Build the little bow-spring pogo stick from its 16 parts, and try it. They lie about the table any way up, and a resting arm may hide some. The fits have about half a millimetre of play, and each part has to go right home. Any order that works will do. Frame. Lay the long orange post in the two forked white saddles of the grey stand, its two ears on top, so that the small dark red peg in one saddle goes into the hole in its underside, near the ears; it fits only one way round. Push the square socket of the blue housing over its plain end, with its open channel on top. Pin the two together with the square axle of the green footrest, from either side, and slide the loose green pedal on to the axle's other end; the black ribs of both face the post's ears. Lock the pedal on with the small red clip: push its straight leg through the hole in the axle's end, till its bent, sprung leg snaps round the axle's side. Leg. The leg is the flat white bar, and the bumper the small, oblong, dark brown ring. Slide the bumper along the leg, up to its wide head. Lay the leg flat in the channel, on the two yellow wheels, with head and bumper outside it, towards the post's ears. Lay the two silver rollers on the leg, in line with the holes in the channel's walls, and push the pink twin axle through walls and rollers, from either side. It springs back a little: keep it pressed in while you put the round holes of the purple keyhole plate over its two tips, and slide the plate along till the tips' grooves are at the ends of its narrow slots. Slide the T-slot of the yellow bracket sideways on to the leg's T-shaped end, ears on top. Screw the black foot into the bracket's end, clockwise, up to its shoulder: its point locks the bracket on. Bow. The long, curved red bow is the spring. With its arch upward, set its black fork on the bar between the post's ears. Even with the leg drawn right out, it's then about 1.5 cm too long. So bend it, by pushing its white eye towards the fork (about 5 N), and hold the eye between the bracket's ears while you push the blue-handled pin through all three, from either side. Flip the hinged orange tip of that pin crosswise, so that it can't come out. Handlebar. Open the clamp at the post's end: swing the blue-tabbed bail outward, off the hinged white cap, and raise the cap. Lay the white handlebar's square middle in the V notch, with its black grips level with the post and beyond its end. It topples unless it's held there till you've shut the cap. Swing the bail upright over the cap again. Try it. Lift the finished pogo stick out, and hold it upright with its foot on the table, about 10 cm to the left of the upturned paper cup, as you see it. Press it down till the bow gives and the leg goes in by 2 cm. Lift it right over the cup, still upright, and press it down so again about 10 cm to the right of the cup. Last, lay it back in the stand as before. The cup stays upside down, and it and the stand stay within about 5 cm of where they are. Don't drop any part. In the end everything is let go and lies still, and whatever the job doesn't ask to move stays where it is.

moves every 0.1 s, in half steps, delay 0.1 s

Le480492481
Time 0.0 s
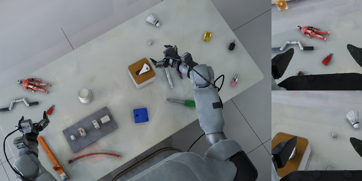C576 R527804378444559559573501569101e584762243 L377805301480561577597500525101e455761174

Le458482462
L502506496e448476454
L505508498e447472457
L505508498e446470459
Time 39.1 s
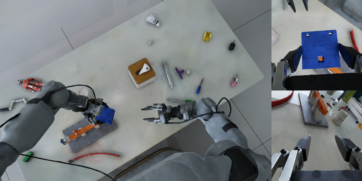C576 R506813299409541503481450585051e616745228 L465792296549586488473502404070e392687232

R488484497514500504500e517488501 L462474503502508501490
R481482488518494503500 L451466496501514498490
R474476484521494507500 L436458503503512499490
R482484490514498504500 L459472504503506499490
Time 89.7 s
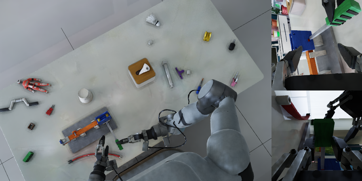C576 R476821264403501475498400503032e581738304 L464814269506555583515582444071e391713183

R491498511
R490498513
R490496513
R491498511
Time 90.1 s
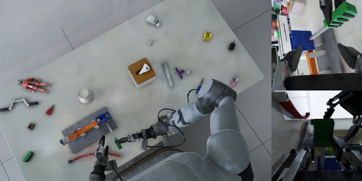C576 R475821266403501475498400503032e580737305 L464814269506555583515582444071e391713183

R491498511
R492498508
R493498506
R496498505
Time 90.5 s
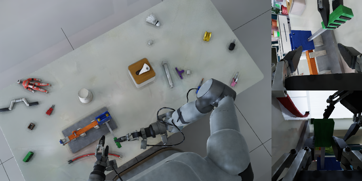C576 R474821267403501475498400503032e580737305 L464814269506555583515582444071e391713183

R497498503
R497500503
R497500503
R497498503
R497498501
R497498501
R497498501
R497498503
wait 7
R499500502
R498500506
R493500510
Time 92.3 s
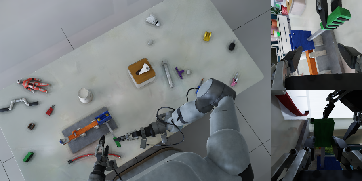C576 R474821267403501475498400503032e579737305 L464814269506555583515582444071e391713183

R491500516
R493500517
R494500515
R494500515
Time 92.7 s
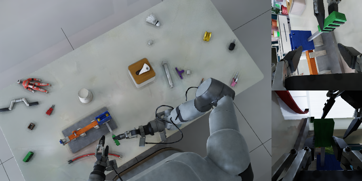C576 R472821270403501475498400503032e579737306 L464814269506555583515582444071e391713183

R491500516
R495500511
R498500506
hold
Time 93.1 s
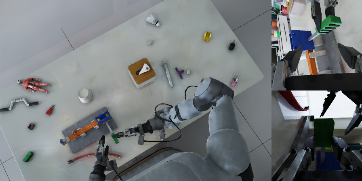C576 R471821272403501475498400503032e578737306 L464814269506555583515582444071e391713183

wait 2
R498500504
R497500507
R493500512
R491500516
R492500514
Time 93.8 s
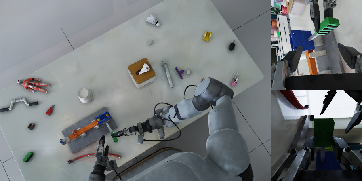C576 R470821274403501475498400503032e577737306 L464814269506555583515582444071e391713183

R494500513
R494500513
R492500514
R493500512
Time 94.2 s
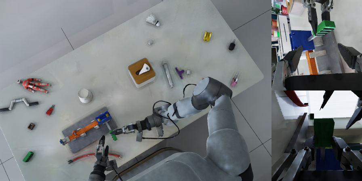C576 R469821276403501475498400503032e576737306 L464814269506555583515582444071e391713183

R498500506
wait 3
R498498504
R497498507
R493500512
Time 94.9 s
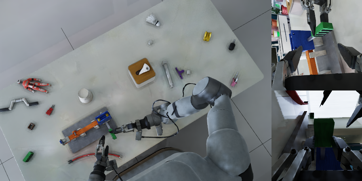C576 R468821277403501475498400503032e575737307 L464814269506555583515582444071e391713183

R491500516
R491500516
R491500516
R491500516
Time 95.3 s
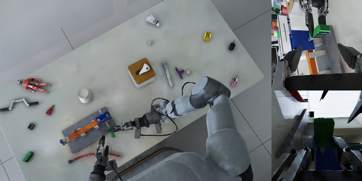C576 R467821280403501475498400503032e574737307 L464814269506555583515582444071e391713183

R492500514
R495500511
R498498506
hold
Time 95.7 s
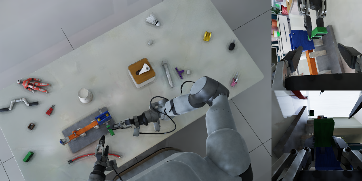C576 R466821282403501475498400503032e573737307 L464814269506555583515582444071e391713183

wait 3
R498500504
R497502507504500502490
R494502513
R490500518
R490500518
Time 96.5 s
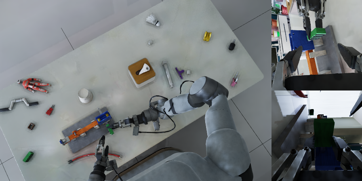C576 R465821284403501475499400502032e572737307 L464814269506555583515582444071e391713183

R490500518
R492500514
R492500514
R492500514
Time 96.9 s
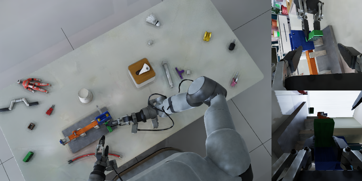C576 R463821286403500475499400502032e571737307 L464814269506555583515582444071e391713183

R492500514
R496498509
R498498506
R498498506
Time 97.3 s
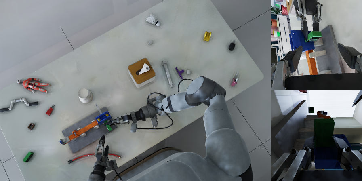C576 R462821287403500475499400502032e570737307 L464814269506555583515582444071e391710181

R498500506
R498500506
R498498506
R498498506
R498500506
R498500506
R498498506
R498498506
R498500506
R498500506
R498498506 L462478492491492496472
R498498506 L425458487479484493472
R498500506 L417456495481482494480
R498500506 L430466500485484494494
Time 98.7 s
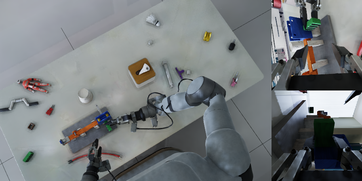C576 R462821287403500475499400502032e570737307 L452810266501565576523574437044e389701175

R498498506 L433480495485486494500
R498498506 L430482496485484494500
R498500506 L429484498483484495500
R498500506 L433486499485486495500
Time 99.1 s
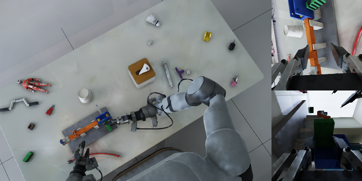C576 R462821287403500475499400502032e570737307 L438809263497575566534563430043e389690167

R498498506 L430486500486486496500
R498498506 L425490496485484495500
R498500506 L425490498485484495500
R498500506 L425494498484484497500
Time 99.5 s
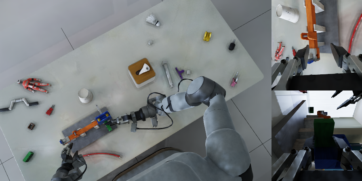C576 R462821287403500475499400502032e570737307 L424808261494583555545551427043e390684162

R498498506 L425496498484484497500
R498498506 L425496496485486495500
R498500506 L421496496485486495500
R498500506 L419498496484484497500
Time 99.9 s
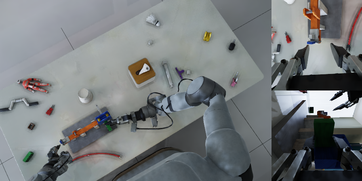C576 R462821287403500475499400502032e570737307 L410808259493591542555539426043e390681159

R498498506 L421498496484484497500
R498498506 L424502495484484497500
R498500506 L422504499484484497500
R498500506 L425504498485484495500
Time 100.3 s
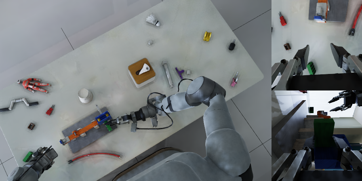C576 R462821287403500475499400502032e570737307 L395810256492596528564527428043e390682161

R498498506 L423506497485484495500e494520519
R498498506 L420510494482484497500e492524523
R498500506 L424514493482484497500
R498500506 L427520492483484495500
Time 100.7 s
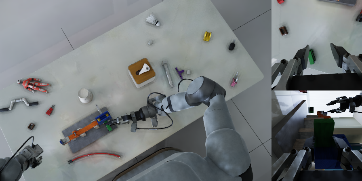C576 R462821287403500475499400502032e570737307 L380812254493599514573515433043e388685166

R498498506 L427522492483486495500
R498498506 L430520496486486498500
R498500506 L450512500491490501500
R498500506 L471520501494494499500
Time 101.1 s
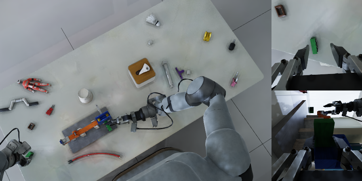C576 R462821287403500475499400502032e570737307 L368816252495600503579506439043e386688173

R498498506 L482528501
R498498506 L489532495496498498500
R498500506 L491528492494496498500
R498500506 L493522497
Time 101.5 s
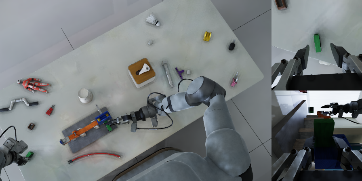C576 R462821287403500475499400502032e570737307 L365821252496600501580503441043e386691177

R498498506 L494518499
R498498506 L495518496
R498500506 L497518497498498499500
R498500506 L497516497
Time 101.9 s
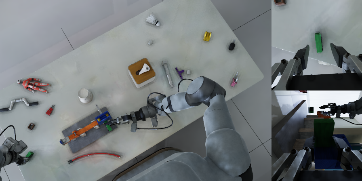C576 R462821287403500475499400502032e570737307 L363824251497600500581503441043e386692180

R498500506 L498514499498500499500
R498498506 L500508500
R498498506 L503504499
R498500506 L503504499
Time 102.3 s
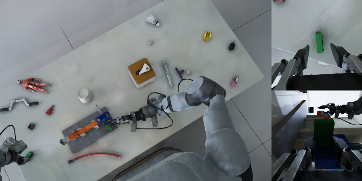C576 R462821287403500475499400502032e570737307 L363826251497600500581502441043e386694181

R498500506 L503504499
R498498506 L503502499
R498498506 L504502500
R498500506 L504502500
R498500506 L503502499
R498498506 L503502499
R498498506 L504502500
R498500506 L504502500
R498500506 L503502499
R498498506 L503502499
R498498506 L502528496497496501500
R498500506 L502546496497494501500
R498500506 L503550493
R498498506 L499534493498498499500
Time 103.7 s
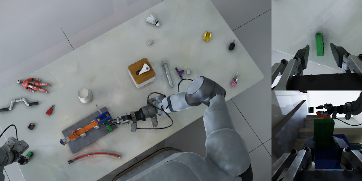C576 R462821287403500475499400502032e570737307 L363832251496600499583502444043e386696184

R498498506 L501528494
R498500506 L501526498
R498500506 L503524499
R498498506 L501520498
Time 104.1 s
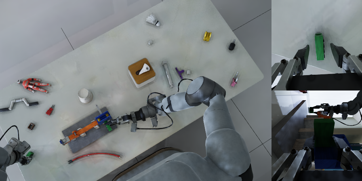C576 R462821287403500475499400502032e570737307 L362837251497600498583502444043e386699186

R498498506 L503518499
R498500506 L503518497
R498500506 L503518499
R498498506 L503518499
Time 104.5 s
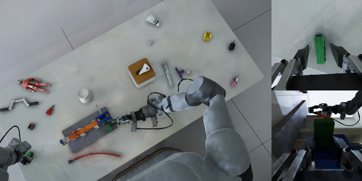C576 R462821287403500475499400502032e570737307 L362840250497600498583502444043e387701187

R498498506 L503512499
R498500506 L503506499500498500460
R498500506 L503504499500498500460
R498498506 L505504498500500500469
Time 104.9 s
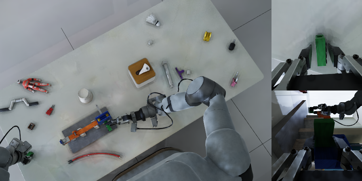C576 R462821287403500475499400502032e570737307 L362841251496600499584502445019e387702188

R498498506 L505504498500500500483
R498500506 L505504498498500499484
R498500506 L505504498498502499484
R498498506 L505502498
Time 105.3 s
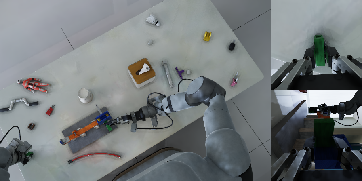C576 R462821287403500475499400502032e570737307 L362841251496600498583502445018e387701188

R498498506 L505504498
R498500506 L505504498
R498500506 L505504498
R498498506 L505504498
R498498506 L505504498
R498500506 L505502498
R498500506 L505502498
R498498506 L505502498
R498498506 L505502498
R498500506 L505502498
R498500506 L505502498
R498498506 L503502497
R498498506 L514464508500506500490
R498500506 L525428517500514500490
R498500506 L533430545504524500490
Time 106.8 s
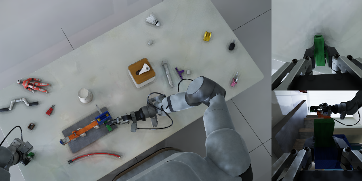C576 R462821287403500475499400502032e570737307 L365835250496600497580501440018e386699187

R498498506 L542454555504532500490
R498498506 L537476540503524499490
R498500506 L537480544503524499490
R498500506 L540480548502530501490
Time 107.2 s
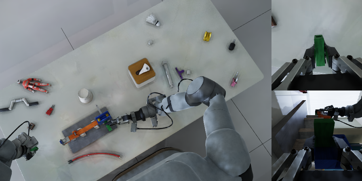C576 R462821287403500475499400502032e570737307 L373829258496600498567501426018e385696188

R498498506 L536482544503524499490
R498498506 L536482542503524499490
R498500506 L539482545502530501490
R498500506 L536484544502524501490
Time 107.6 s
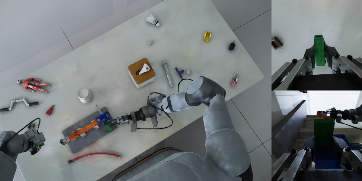C576 R462821287403500475499400502032e570737307 L383827266496600499550501414018e385696192

R498498506 L534484543502524501490
R498498506 L539484545502530501490
R498500506 L536484542503524499490e502508520
R498500506 L535486541503524499490e503510523
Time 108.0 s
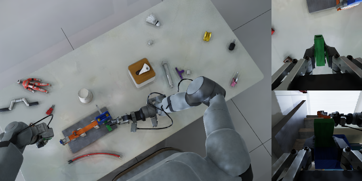C576 R462821287403500475499400502032e570737307 L391825273496600500533501406018e385696198

R498498506 L542486549503530499490
R498498506 L537486544503522499490
R498500506 L532486542502522501490
R498500506 L539486545502532501490
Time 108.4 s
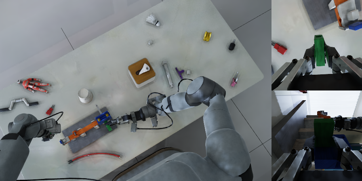C576 R462821287403500475499400502032e570737307 L399823280496600500516501401018e386697204

R498498506 L535488541503524499490
R498498506 L533488540502522501490
R498500506 L537488544501530503490
R498500506 L534488543503524499490
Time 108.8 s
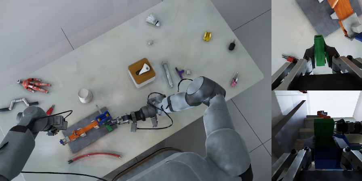C576 R462821287403500475499400502032e570737307 L408822288496600501494501400018e387697212

R498498506 L531488539503522499490
R498498506 L537488546500530500490
R498500506 L532488542502522501490e513512532
R498500506 L527490542504522502490e513512530
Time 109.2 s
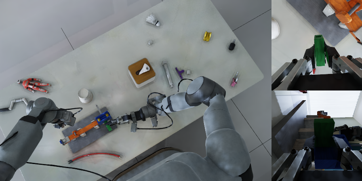C576 R462821287403500475499400502032e570737307 L416820295497600502476501403018e390698220

R498498506 L542492544501530498490
R498498506 L537490540501522498490
R498500506 L527490542502522501490
R498500506 L534492547502530501490
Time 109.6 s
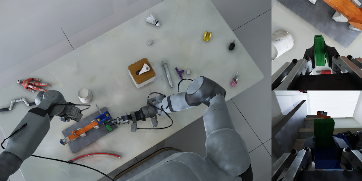C576 R462821287403500475499400502032e570737307 L424820300498600502458501409018e393699228

R498500506 L533490540502522501490
R498498506 L527492538502522501490
R498500506 L537494546502530501490
R498500506 L530492541503522499490
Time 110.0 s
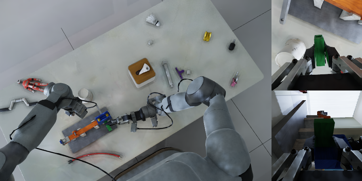C576 R462821287403500475499400502032e570737307 L434819308499600502440501420018e397700236

R498498506 L530492541502522501490
R498498506 L534496547502530501490
R498500506 L535494541503522499490e522510529
R498500506 L520496535502518501490e521512522
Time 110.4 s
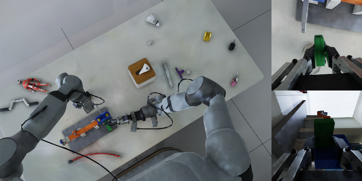C576 R462821287403500475499400502032e570737307 L441818314499600503426501432018e403701244

R498498506 L526500535500520500490
R498500506 L536500537503520499490
R498500506 L517498527503512499490
R498498506 L503510514500508500490
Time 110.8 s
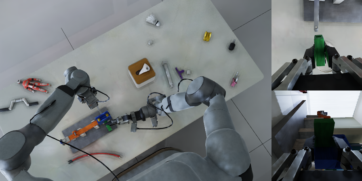C576 R462821287403500475499400502032e570737307 L447819319500600503418501443018e407702249

R498500506 L502518512500506500490
R498500506 L503520508501504498490
R498498506 L501514507501504498490
R498500506 L499512508502504501490
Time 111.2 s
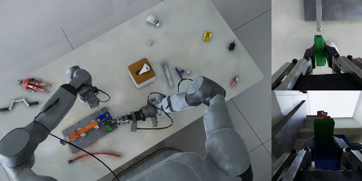C576 R462821287403500475499400502032e570737307 L447823320500600503415501447018e409704251

R498500506 L501512509
R498498506 L502512505500504500490
R498500506 L501512507
R498500506 L501506507
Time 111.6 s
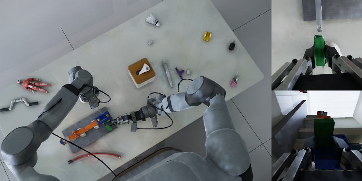C576 R462821287403500475499400502032e570737307 L448826321499600503414501450018e411705252

R498500506 L498500504
R498500506 L496498505
R498498506 L496498505
R498498506 L496498505
R498500506 L498498506
R498500506 L498498506
R498500506 L498498504
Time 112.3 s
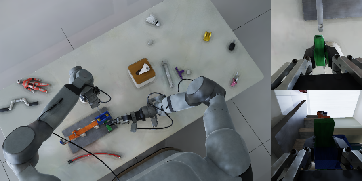C576 R462821287403500475499400502032e570737307 L448826321499600503414501449018e411705252

R498500506 L499498502
R498500506 L501498503
R498498506 L499498502
R498500506 L499498502
R498500506 L499498502
R498500506 L501498503
R498500506 L501498503
R498500506 L500496500
R498498506 L499494497
R498500506 L497494497
R498500506 L496494498
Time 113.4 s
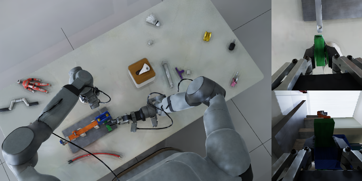C576 R462821287403500475499400502032e570737307 L448826320500600503414501450018e411705251

R498500506 L499494497
R498500506 L502496496
R498500506 L504496495
R498500506 L505496493
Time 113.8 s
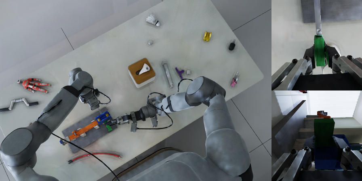C576 R462821287403500475499400502032e570737307 L448826319500600503414501449018e410705250

R498500506 L503496493
R498500506 L503498493
R499500506 L505498493
R499500506 L504498495
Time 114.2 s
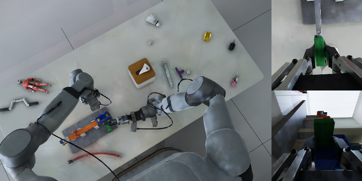C576 R462821287403500475499400502032e570737307 L448825318499600504414501449018e409705250

R499500506 L504498495
R499500506 L504500495
R499500506 L504500495
R499500506 L504500495
R499500506 L504500495
R499500506 L504500495
R499500506 L504500495
R499502506 L504500495
R499502506 L505498498
